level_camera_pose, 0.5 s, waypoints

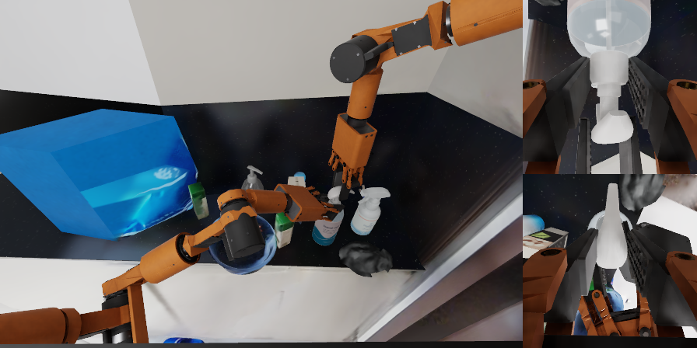R 195 456 405, 5 100 -4, 29 -5 -95, 25. L 189 504 403, 73 55 42, -52 3 86, 29. Base. Camera 701, 0 70 71, 100 -1 0
R549614351505600496529495405025 L547626351573555542448503586029 B500500500

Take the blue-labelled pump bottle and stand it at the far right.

R549614351505600496529495405015 L547626351572555542448503586019
